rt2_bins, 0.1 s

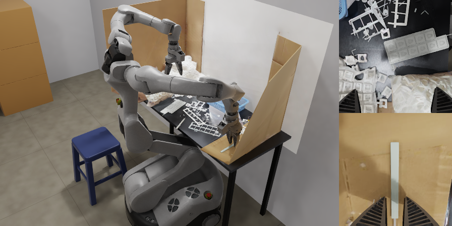R 271 -252 18, 20 6 -98, -32 95 0, 28. L 128 344 175, 0 0 -100, -95 -31 0, 119. Base. Camera -574 -1497 1226, 28 78 -56, 94 -34 0

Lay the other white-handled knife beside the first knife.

0 128 127 129 127 127 128 191 128 128 128 128 128 128 2 128 128 128
